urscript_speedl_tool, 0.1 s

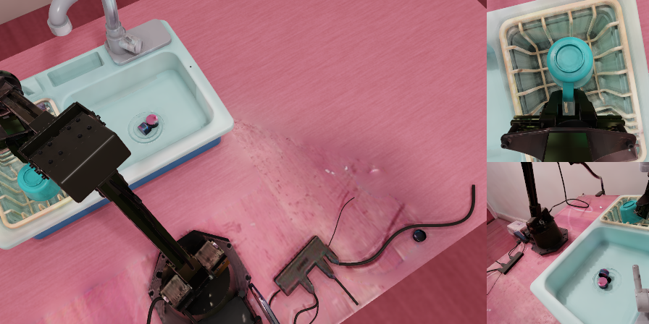R -343 633 306, 9 95 -28, -95 0 -32, 12. Camera 723, 0 91 41, 100 0 0

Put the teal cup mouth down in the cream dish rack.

speedl(in_tool([-0.004, 0.004, 0.021, 0.00, 0.00, 0.00]), a=5)
rq_move(255)
